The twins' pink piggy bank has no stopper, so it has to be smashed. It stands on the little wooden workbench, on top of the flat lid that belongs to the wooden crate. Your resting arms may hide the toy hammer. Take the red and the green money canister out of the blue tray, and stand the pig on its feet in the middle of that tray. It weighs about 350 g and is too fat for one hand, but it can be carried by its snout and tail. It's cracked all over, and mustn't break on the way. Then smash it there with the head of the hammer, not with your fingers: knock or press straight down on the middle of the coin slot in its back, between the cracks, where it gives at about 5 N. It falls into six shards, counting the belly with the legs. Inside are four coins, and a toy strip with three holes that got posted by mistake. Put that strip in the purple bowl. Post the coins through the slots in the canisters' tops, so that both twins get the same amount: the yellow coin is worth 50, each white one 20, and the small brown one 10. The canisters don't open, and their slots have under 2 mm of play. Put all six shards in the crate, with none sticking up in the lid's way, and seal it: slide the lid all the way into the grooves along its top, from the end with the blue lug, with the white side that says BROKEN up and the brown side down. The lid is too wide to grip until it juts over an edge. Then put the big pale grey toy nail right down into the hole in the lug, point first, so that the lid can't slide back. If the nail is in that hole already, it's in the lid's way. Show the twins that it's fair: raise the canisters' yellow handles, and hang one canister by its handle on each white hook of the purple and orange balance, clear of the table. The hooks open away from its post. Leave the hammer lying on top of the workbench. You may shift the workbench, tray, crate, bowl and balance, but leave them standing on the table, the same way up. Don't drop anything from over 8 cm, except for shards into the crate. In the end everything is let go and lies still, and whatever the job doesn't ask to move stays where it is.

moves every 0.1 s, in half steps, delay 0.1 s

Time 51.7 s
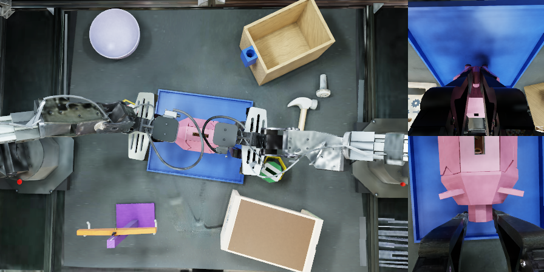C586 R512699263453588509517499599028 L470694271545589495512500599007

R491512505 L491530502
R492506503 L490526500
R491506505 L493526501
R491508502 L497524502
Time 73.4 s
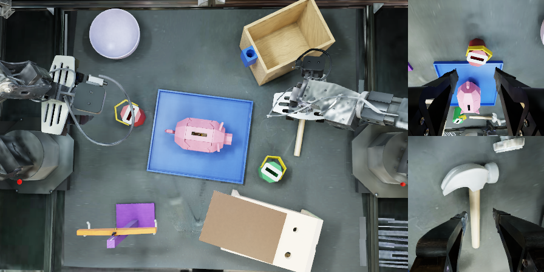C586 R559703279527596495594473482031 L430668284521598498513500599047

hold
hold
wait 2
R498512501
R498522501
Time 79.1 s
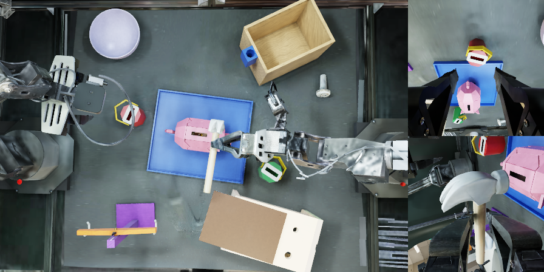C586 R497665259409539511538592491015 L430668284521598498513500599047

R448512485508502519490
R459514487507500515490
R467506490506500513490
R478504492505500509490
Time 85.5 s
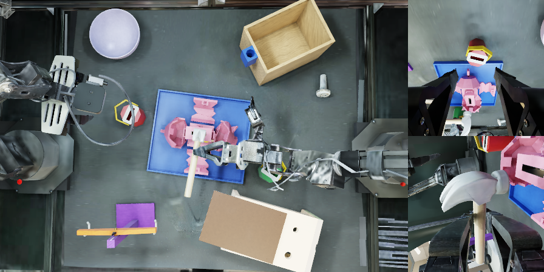C586 R488673256404526512525596490015 L430668284521598498513500599047

R530418474474492493490
R544446463471490482490
R553474454473490475490
R559492449475488469490
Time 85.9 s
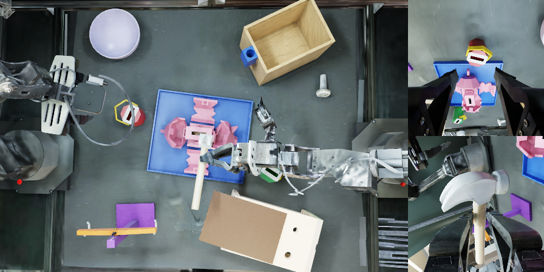C586 R493660251405532504531592476015 L430668284521598498513500599047

R561500439474488467490
R563504438477488465490
R562502436477488465490
R560498437477488462490
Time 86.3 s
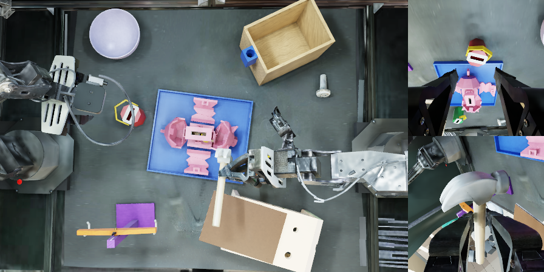C586 R504659243414550491549579464015 L430668284521598498513500599047

R559496439483488462490
R558494441487488461490
R558496441487488461490
R558494441489490460490
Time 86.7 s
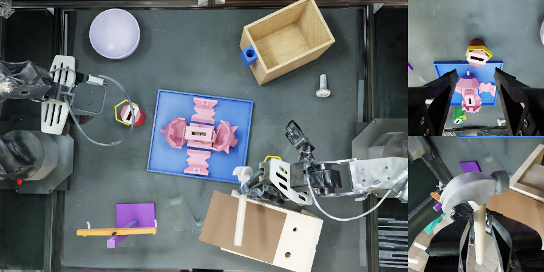C586 R515660233428567480568561459015 L430668284521598498513500599047

R557496443491490459490
R555500444495490455490
R553504445497490454490
R552506449501490453490
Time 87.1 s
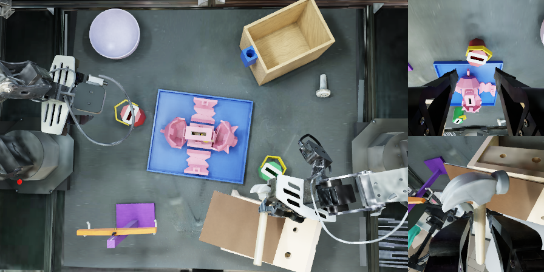C586 R525660224448581473583540461015 L430668284521598498513500599047

R550506450503490455490
R548504452507490457490
R547508456509490457490
R546512458511492456490
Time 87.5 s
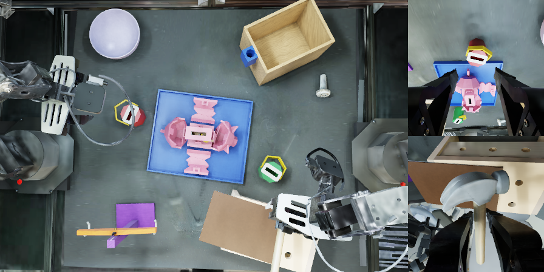C586 R534661216472592472592517466015 L430668284521598498513500599047

R543512461512492457490
R542518462514492456490
R538522465515492458490
R538526467518492458490
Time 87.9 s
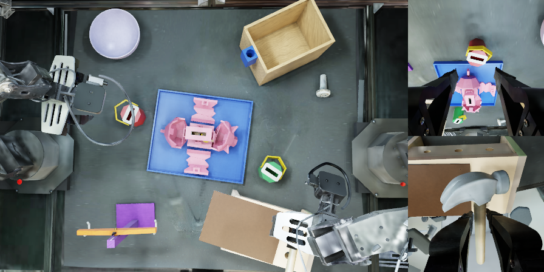C586 R540663211494597477595499470015 L430668284521598498513500599047

R536526469521494458490
R530532474518494465490
R524536479515496473490
R519536485511496479490
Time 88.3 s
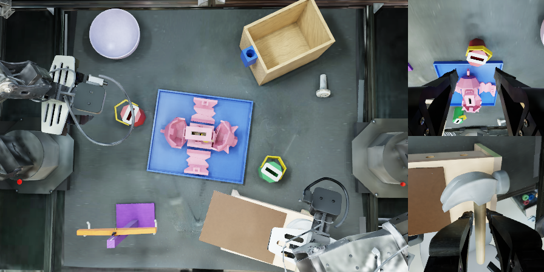C586 R546668206518598487594480473015 L430668284521598498513500599047

R511522489507498487490
R508518491505500491490
R506520495503500495490
R508520497
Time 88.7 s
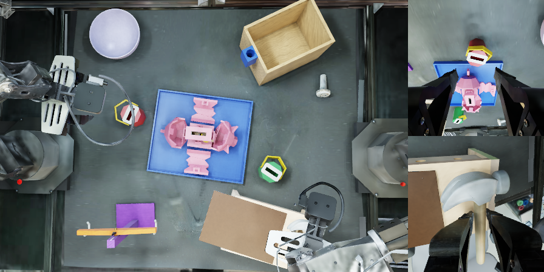C586 R548673205525596492593474473015 L430668284521598498513500599047

R509524498
R512524499503500495490
R512526499505500493490
R512524499504500492490
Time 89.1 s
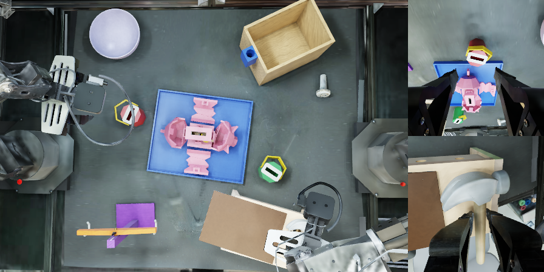C586 R548675205524597492593474473015 L430668284521598498513500599047

R512520499504500492490
R510514500503500495490
R510512500
R512512499
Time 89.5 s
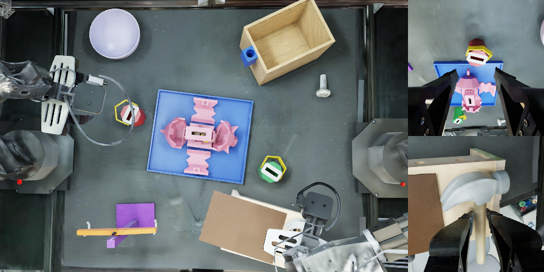C586 R548676205525596492593474473015 L430668284521598498513500599047

R512510499503498495490
R512510499503498495490
R510508500
R504504499
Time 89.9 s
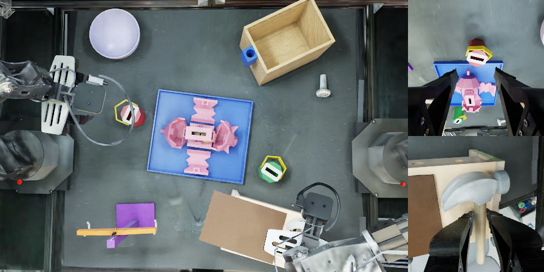C586 R549677205526596493592473473015 L430668284521598498513500599047

hold
hold
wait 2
R500498500500500500520
R498500501500502500520
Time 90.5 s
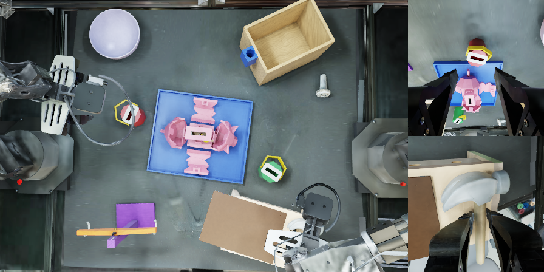C586 R549678205527596494592472473016 L430668284521598498513500599047

R492480499498500501516
R484458500498500504500
R471436505495492504500
R457422513494486505500
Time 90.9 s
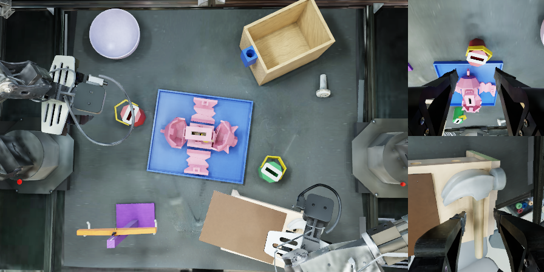C586 R549674205528596494592471474033 L430668284521598498513500599047

R449432525492476503500
R442446533491468505500
R442462536491464505500
R440472537491464505500
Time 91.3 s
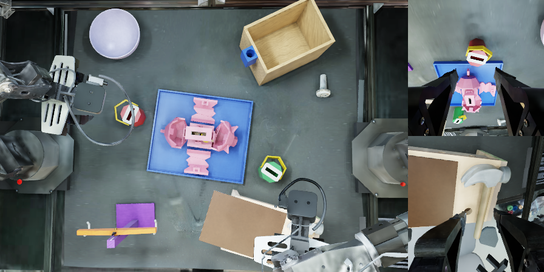C586 R542664208528596494596472493033 L430668284521598498513500599047

R442480536491464505500
R442482536491464505500
R442486536491464505500
R440490537489464506500
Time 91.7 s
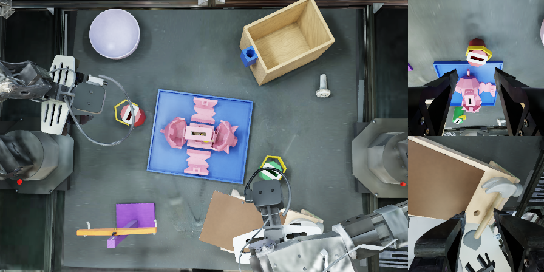C586 R534662212528596496595473515033 L430668284521598498513500599047

R438490538491464507500
R440490537491464507500
R440490537491464507500
R441492539491464507500
